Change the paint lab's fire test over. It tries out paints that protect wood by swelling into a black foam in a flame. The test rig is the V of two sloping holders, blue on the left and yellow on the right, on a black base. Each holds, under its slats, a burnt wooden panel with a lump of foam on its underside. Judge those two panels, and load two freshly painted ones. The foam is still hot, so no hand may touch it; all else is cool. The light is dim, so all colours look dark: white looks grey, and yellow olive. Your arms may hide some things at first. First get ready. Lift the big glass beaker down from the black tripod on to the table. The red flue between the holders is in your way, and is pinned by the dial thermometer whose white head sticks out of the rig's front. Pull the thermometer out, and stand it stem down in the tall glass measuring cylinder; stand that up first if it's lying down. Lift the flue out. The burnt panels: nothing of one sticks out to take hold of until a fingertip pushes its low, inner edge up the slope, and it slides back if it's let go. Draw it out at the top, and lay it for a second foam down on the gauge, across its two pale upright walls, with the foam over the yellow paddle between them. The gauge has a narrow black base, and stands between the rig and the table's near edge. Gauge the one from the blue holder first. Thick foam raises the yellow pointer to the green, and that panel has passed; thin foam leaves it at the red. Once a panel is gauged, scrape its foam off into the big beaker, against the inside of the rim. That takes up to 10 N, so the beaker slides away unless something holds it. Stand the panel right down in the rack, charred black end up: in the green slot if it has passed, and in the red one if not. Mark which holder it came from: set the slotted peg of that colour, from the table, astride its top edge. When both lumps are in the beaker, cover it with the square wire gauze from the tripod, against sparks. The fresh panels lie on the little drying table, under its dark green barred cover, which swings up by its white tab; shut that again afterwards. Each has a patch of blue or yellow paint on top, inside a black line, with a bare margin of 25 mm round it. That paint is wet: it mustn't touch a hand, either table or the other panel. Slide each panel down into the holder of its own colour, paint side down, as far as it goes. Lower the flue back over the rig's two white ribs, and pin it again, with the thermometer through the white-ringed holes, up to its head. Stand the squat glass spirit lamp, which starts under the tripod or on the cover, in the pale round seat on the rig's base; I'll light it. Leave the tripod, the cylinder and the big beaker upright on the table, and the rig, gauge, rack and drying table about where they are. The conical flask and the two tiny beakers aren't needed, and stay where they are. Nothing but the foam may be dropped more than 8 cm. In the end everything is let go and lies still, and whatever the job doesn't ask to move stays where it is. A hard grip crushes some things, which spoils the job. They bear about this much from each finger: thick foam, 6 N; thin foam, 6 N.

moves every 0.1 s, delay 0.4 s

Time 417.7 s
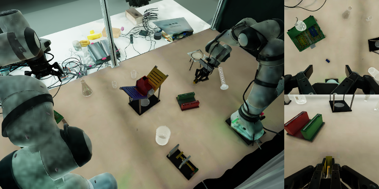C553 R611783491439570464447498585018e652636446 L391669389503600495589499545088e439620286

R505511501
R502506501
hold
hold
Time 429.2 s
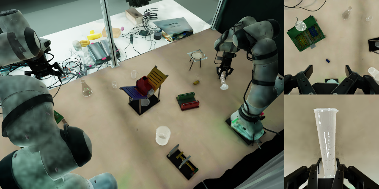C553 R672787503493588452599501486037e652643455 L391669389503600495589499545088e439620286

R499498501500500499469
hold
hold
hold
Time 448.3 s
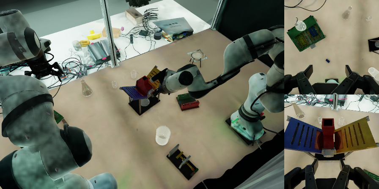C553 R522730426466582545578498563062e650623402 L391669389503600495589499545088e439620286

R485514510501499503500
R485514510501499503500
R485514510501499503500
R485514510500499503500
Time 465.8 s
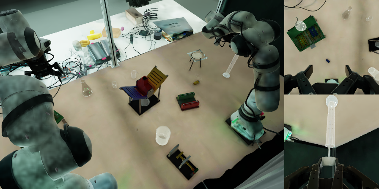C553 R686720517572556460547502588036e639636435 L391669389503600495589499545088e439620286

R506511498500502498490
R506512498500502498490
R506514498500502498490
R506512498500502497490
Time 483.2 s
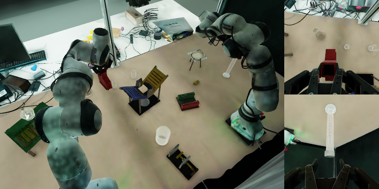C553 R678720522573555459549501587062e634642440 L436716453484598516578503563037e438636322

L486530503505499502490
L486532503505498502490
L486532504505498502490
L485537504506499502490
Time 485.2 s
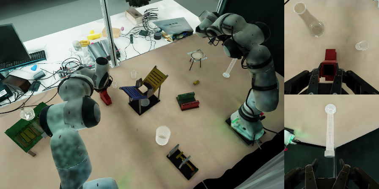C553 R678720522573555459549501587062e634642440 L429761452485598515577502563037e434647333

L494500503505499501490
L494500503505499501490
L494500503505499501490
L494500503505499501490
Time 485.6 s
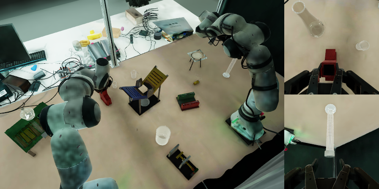C553 R678720522573555459549501587062e634642440 L429762452484597516578503563037e434647333

L495500502504500501490
L496500501504500501490
L497500500
L499500498
L499500497
L500500497
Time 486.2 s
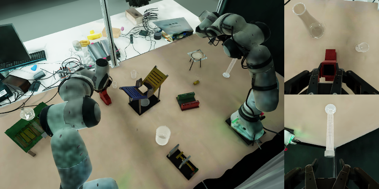C553 R678720522573555459549501587062e634642440 L428762454484597518577501563037e434647333

L500500497
L500500497
L500500497
L500500498
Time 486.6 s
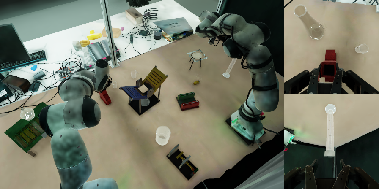C553 R678720522573555459549501587062e634642440 L428762454483596520577500564037e434647333

L500500498
L500500498
R487498493501501502460 L500500498499500500526
R473497487502502504460 L500500498499500500526
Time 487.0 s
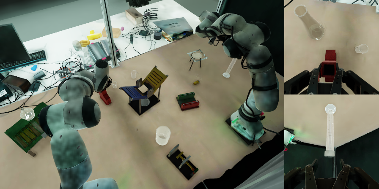C553 R678720522573555459549501587062e634642440 L428762454483596521577500564037e434646333

R460496481504503506460 L500500498499500500526
R465497481503504505460 L500497500499500500518
R462497478503505506460 L502480500500500500508
R462498476504506507470 L505465498
R457498474504507508479 L508452494501500499500
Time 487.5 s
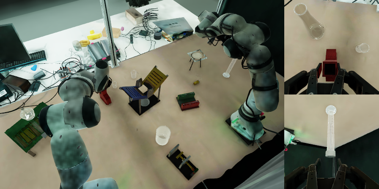C553 R675720522573556460548500588044e633642439 L428763453483597520577500563049e434646333

R465498477503506507488 L509458493
R463497476503506507500 L512459487502501494472
R461497475504506507500 L513461483503502490472
R455497473504507508500 L514460481505503487475
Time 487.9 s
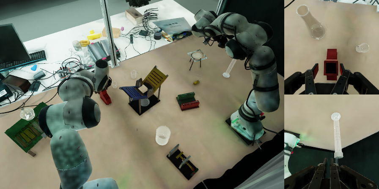C553 R664719517570560462549499587007e634639435 L428760453483596520577501564063e434645331

R464498477503506506500 L509468485505503489486
R462497477503506506500e512489493 L509466485507503488500
R461497476503506507500e513490493 L512465485508504487500
R455497474503507508500 L515461485510504485500
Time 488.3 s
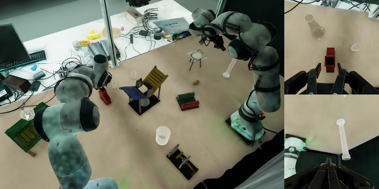C553 R654718513566565463551498586000e635636431 L431748451487596523577496564044e435639325

R464496477502506507500 L511468488508504489500
R462495477502506507500 L510466486508504489500
R459495476502506507500 L513464486509504488500
R454496473503506507500 L515460486511504485500
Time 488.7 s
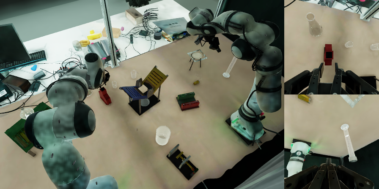C553 R643717508562570464553497585000e637634428 L433738447499596528576483563035e434632317

R463496478502505505500 L510468489509503490500
R462495477502505505500 L511472487509503490500
R460495477502506506500 L515474485509503489500
R454494475503506507500 L520474484510504486500
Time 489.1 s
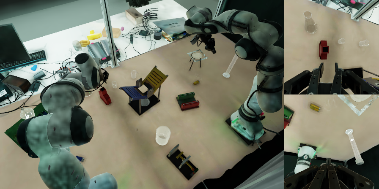C553 R633716503557575465555497583000e638632425 L437729443512593534574469559035e435628308

R463494480502506506500 L514479487509503490500
R461493480502505506500 L517483484508503490500
R458493481503506507500 L523486481508503489500
R452493479504506507500e505497498 L529488478508504486500
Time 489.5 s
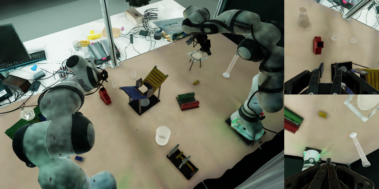C553 R622716498553578467557497582000e639630423 L441722438525588540570455556035e438624301

R460494484503505506500 L523490482507504490500
R458494484503505507500 L526494479507504490500
R456495485503505507500 L531497477507504488500
R451494483504506508500 L537501474508505485500
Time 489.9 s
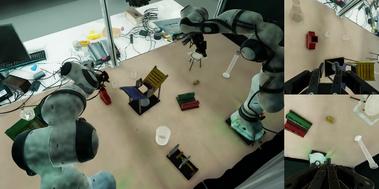C553 R612715492548581467559497580000e641629421 L446718433536582545564443551035e442622295

R460495487503505506500 L530499480507504489500
R459495485504504506500 L531500479507504489500
R457495484504505506500 L533499479508504488500
R452495482504505507500 L538500476509505486500
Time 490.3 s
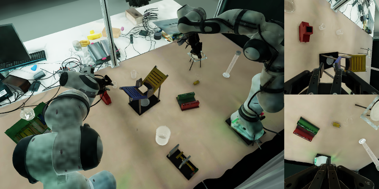C553 R602713487543585469561497579000e642628419 L453719427547574548558433547035e446620290

R459495485503505506500 L530499481508504489500
R458495485503505506500 L519495489506503493500
R455496484503505507500 L510490498505502496500
R450495481503505507500 L506487503505501498500
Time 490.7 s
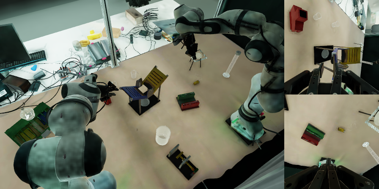C553 R591712483538588472563497578000e642628418 L462722419557565550550424542035e448620286

R460496485502504506500 L505487505504501498500
R459496484503504506500 L506488505504501498500
R456496484503505506500 L506489505504501498500
R451496481503505507500 L505491505504501499500
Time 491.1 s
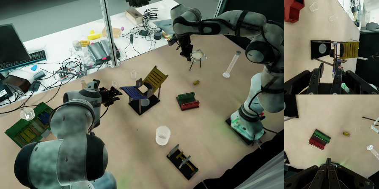C553 R581711478533591475565497576000e641628416 L467724414562560550545420540035e450619284

R460496485502504505500 L503493504
R459497485502504505500 L501496503
R455498485503505505500 L500498503
R449499483503505506500 L500499502
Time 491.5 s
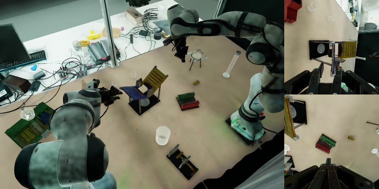C553 R570710473527594478567498574000e640628414 L468723414563559551544419538035e450619283

R458500487503504504500 L500500502
R457503487503504504500 L500500502
R454506486503504504500 L500500502
R449507485503504505500 L500500502
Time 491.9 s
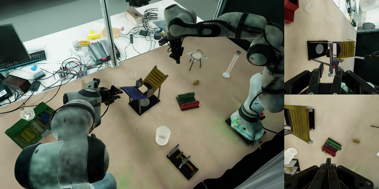C553 R560708468521596480569500573000e639628413 L468721415563558552545418536035e450619283

R446512483503504505500e476514500
R445516483504504505500e474516500
R450518484503505504500
R453524488503505504500
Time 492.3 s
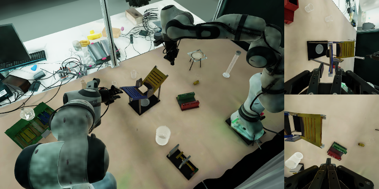C553 R550707463515597484570501571000e638629411 L468721415563557552545418536035e450619283

R454529489502505504500
R456531490502504504500
R458536489501504504500
R459540488501503503500
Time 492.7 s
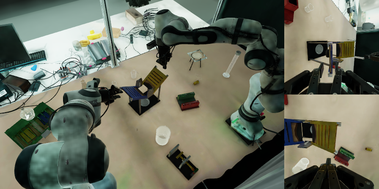C553 R537709457510599488572501569000e634631410 L468721415563557552545418536035e450619283

R460543488501503503500
R462546488502503503500
R462548488502504503500
R465547489501504503500
